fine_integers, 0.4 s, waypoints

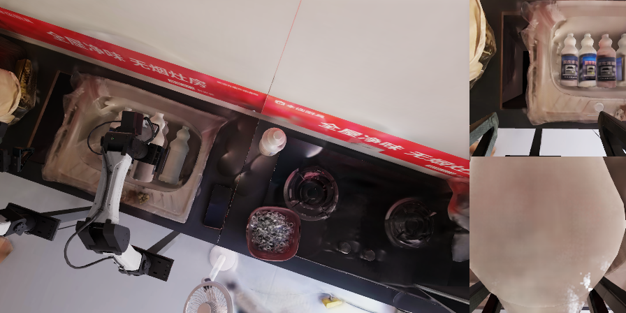R 387 -133 107, 1 0 -100, 3 -100 0, 76. L 280 177 295, 45 2 -89, 2 -100 -1, 98. Camera 375 -464 1123, 10 3 -99, 32 -95 0
38704,-13336,10673,-31394,-453,-94,7607,28030,17728,29513,-30467,-300,-7189,9820

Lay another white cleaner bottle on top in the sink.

38605,-13217,7396,-31247,208,753,6004,28032,17736,29514,-30462,-302,-7189,9820
